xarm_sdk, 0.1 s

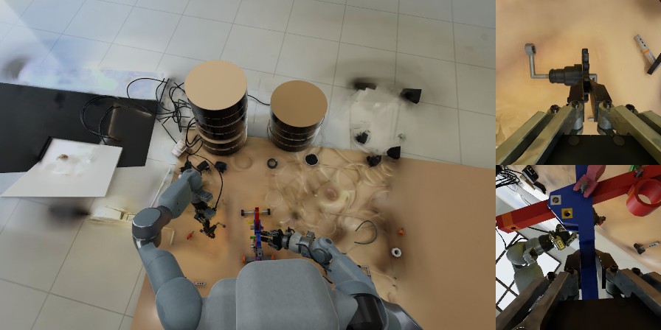R 281 1 222, 31 86 -40, -80 1 -60, 18. L 348 243 100, -57 -14 -81, -70 59 39, 8. Camera 66 52 1517, 40 -2 -92, -5 -100 0
right.set_servo_cartesian([280.8, 0.6, 222.1, -123.6, 43.6, -44.3])
right.set_gripper_position(150)
left.set_servo_cartesian([347.5, 243.1, 99.8, 154.3, -25.9, -118.2])
left.set_gripper_position(67)

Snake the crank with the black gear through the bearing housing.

right.set_servo_cartesian([280.5, 0.7, 222.0, -123.6, 43.5, -44.3])
right.set_gripper_position(0)
left.set_servo_cartesian([348.2, 243.7, 90.2, 154.1, -25.6, -118.3])
left.set_gripper_position(0)
